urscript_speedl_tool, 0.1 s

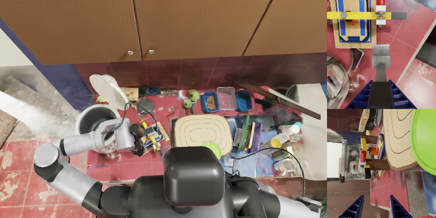R 213 1176 187, -75 26 61, 30 95 -5, 35. L -130 1036 253, 14 99 8, 51 -1 -86, 22. Camera 1307, -1 91 41, 100 1 0

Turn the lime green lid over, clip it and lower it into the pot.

speedl(in_tool([0.024, 0.078, -0.038, 0.14, 0.70, 0.26]), a=5) # right
rq_move(171) # right
speedl(in_tool([0.000, 0.000, 0.000, 0.00, 0.00, 0.00]), a=5) # left
rq_move(255) # left
